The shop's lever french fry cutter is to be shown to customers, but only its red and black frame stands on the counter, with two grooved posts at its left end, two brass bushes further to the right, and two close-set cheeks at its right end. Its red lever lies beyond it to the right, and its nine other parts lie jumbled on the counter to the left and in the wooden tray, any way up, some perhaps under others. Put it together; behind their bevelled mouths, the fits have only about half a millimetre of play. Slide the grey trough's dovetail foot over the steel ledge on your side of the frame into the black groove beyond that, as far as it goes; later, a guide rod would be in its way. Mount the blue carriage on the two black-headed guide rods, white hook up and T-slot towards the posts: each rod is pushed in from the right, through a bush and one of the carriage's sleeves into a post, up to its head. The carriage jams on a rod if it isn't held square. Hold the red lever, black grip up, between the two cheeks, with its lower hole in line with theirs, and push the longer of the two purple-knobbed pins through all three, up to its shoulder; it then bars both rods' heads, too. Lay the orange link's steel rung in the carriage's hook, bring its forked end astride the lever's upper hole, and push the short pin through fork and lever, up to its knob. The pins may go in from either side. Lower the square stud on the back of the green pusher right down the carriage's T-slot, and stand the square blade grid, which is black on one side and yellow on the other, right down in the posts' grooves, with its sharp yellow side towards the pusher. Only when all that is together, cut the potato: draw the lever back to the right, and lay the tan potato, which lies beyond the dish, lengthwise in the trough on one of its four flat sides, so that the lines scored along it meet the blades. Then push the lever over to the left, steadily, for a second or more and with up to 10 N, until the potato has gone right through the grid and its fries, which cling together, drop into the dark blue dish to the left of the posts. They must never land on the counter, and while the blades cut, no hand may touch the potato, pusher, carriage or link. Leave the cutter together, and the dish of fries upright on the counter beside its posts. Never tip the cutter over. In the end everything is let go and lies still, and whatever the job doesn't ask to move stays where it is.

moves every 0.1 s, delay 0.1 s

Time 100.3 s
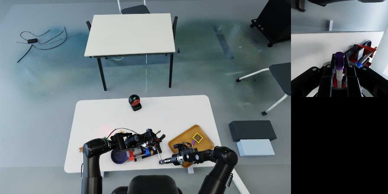C561 R520806292428570496432429480019e593706284 L521786324564574521530501405015e433701292

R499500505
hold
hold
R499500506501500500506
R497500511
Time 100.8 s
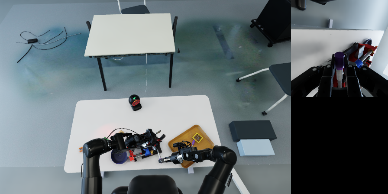C561 R519806294428570497432429479019e592706284 L521786324564574521530501405015e433701292

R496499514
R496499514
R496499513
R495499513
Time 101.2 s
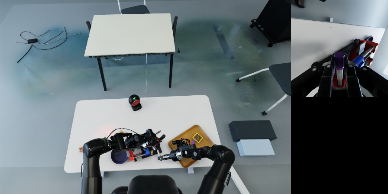C561 R518806299428570497432429479019e590707286 L521786324564574521530501405015e433701292

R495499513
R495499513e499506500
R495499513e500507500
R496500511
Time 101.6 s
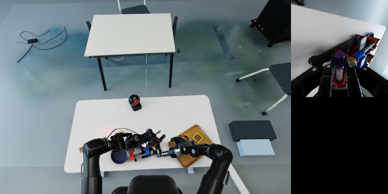C561 R516806304428570497432430479019e588708286 L521786324564574521530501405015e433701292

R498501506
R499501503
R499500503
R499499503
